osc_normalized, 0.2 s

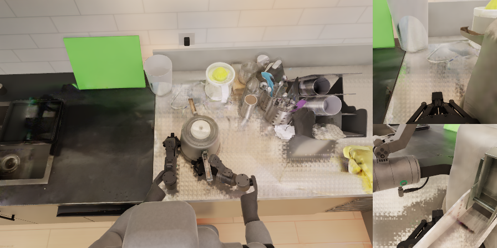R 426 -75 45, 50 83 -24, 86 -51 0, 0. L 576 19 53, 99 -6 -16, -6 -100 2, 0. Camera 4 -46 1222, 47 0 -88, -3 -100 -1

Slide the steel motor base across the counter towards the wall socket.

[0.029, -0.025, 0.001, 0.000, 0.000, 0.000, 1.00, 0.026, -0.015, 0.001, 0.006, -0.007, 0.010, 1.00]
